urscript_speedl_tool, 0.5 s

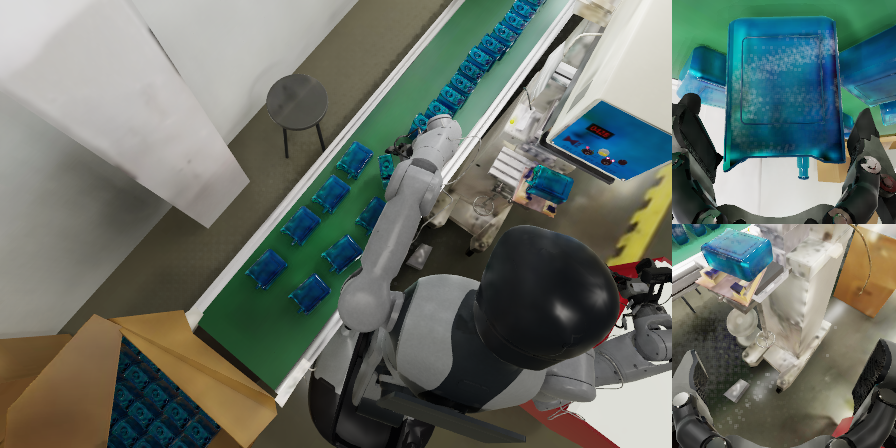R 835 1050 154, -6 28 96, 100 -1 7, 121. L 198 1179 492, -46 89 -6, 15 1 -99, 103. Camera 1290, 0 97 24, 100 0 0

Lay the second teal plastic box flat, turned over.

speedl(in_tool([0.000, 0.000, 0.000, 0.00, 0.00, 0.00]), a=5) # right
rq_move(0) # right
speedl(in_tool([0.015, 0.021, -0.013, -0.02, 0.33, -0.80]), a=5) # left
rq_move(123) # left
